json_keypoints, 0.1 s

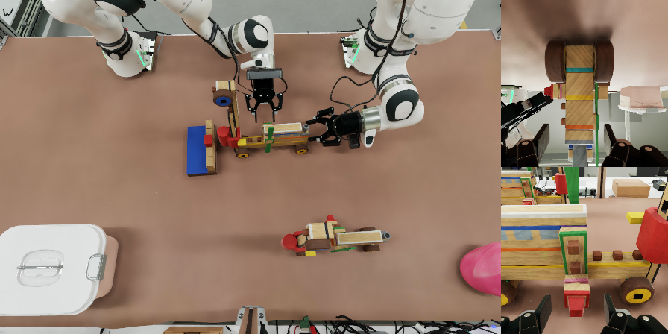R 320 65 73, 87 4 -49, 5 -100 1, 63. L 387 218 111, 6 -97 -24, 100 6 1, 64. Camera 830 28 933, -35 -2 -94, 0 100 -2
{"right": {"points": [215.3, 60.1, 131.7, 317.9, 106.3, 72.7, 322.2, 23.1, 73.8]}, "left": {"points": [379.6, 333.7, 140.1, 429.2, 220.2, 111.8, 345.4, 214.9, 110.6]}}

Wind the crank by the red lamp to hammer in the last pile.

{"right": {"points": [224.1, 62.2, 126.1, 325.2, 109.5, 65.3, 331.0, 26.0, 67.7]}, "left": {"points": [384.1, 322.2, 128.2, 432.9, 209.0, 97.6, 349.7, 204.0, 97.0]}}
